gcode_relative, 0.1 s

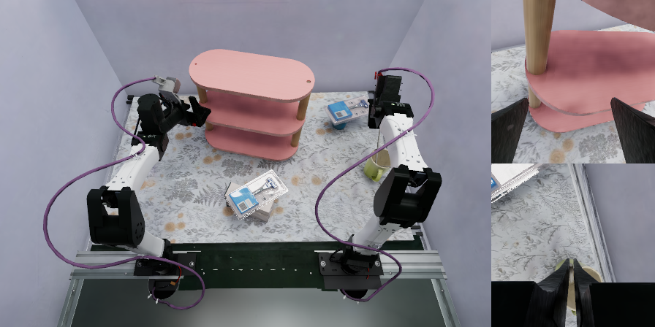R 427 -431 199, 58 -41 -70, -28 -91 31, 3. L 460 198 256, 84 -52 -17, -47 -84 26, 91. Camera -172 16 949, 51 2 -86, 0 -100 -2

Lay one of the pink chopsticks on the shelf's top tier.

T1 G91 G1 X0.0 Y0.0 Z0.0 A0.0 B0.0 C0.0 S0.0
